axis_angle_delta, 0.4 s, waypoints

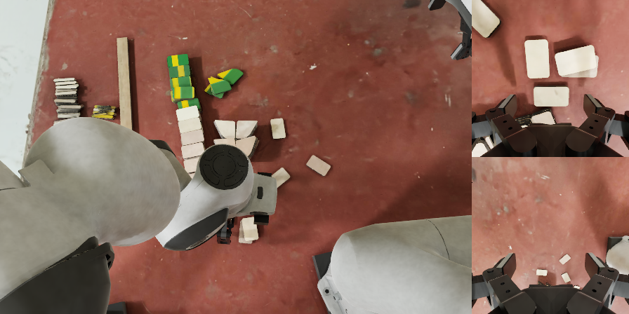R 324 -428 356, -3 0 -100, -100 -1 3, 85. L 191 -46 23, 1 0 -100, -95 31 0, 85. Camera 6 -21 966, 30 -7 -95, -23 -97 0

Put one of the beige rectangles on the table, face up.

right position: -0.1 0.1 0.1; rotation: 0.12 0.05 0.99 0.2
left position: -0.1 0.0 -0.4; rotation: -0.10 0.30 0.95 0.4; gripper: 8.4
